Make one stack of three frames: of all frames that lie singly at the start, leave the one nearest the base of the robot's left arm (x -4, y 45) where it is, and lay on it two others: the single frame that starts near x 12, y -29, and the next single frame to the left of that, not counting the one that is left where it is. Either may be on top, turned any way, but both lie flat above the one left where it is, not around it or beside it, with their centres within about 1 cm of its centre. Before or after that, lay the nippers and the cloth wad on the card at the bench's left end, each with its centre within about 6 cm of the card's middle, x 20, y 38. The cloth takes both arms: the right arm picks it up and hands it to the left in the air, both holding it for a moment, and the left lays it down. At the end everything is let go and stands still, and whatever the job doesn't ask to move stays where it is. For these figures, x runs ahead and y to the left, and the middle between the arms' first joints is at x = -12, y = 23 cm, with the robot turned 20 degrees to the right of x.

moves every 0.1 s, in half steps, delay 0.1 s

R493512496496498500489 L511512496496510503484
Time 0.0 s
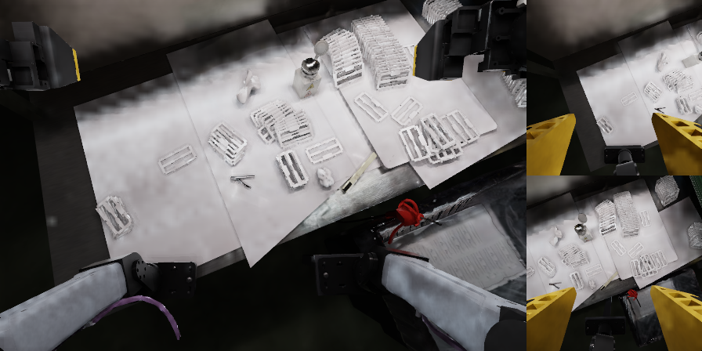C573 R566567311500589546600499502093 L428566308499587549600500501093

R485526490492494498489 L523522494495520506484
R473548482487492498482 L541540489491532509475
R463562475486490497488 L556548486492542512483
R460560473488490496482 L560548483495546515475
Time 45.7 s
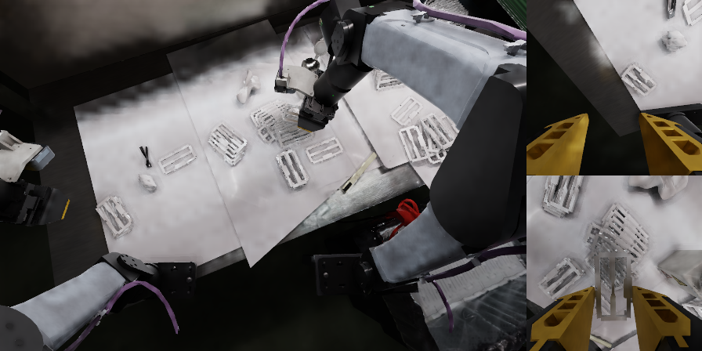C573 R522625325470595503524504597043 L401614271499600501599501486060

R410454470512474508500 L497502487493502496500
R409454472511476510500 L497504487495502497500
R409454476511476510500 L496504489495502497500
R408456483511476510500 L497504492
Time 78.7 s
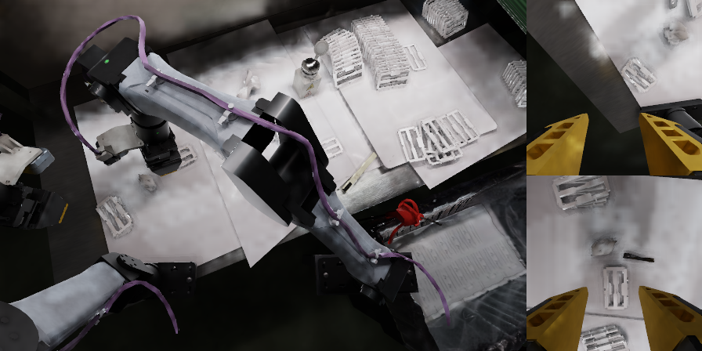C573 R444628302473595483450502587062 L401614270501600499599499485060

R494486499
R496492498
R498496499
hold
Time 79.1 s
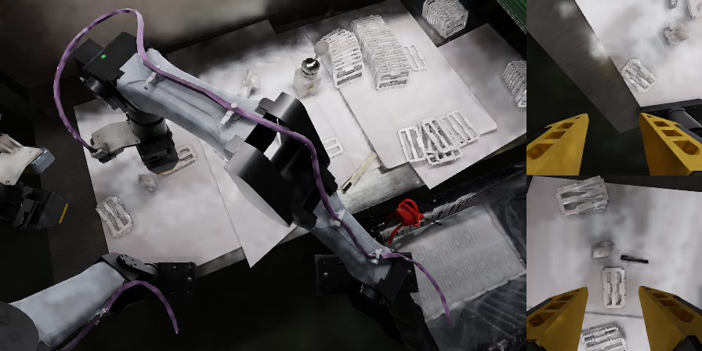C573 R443625302471594483450500587062 L401614270501600499599499485060

hold
hold
hold
hold
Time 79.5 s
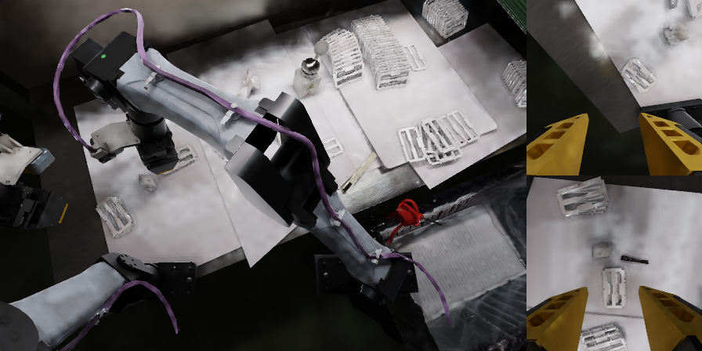C573 R443625302471594483450501587062 L401614270501600499599499485060

hold
hold
hold
hold
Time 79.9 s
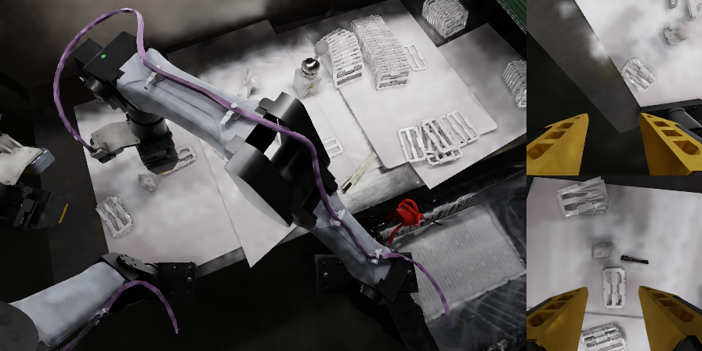C573 R443625302471594483450501587062 L401614270501600499599499485060

hold
hold
hold
hold
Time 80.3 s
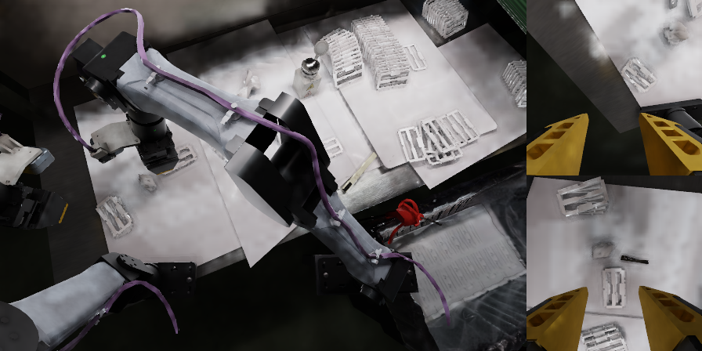C573 R443625302471594483450500587062 L401614270501600499599499485060

done
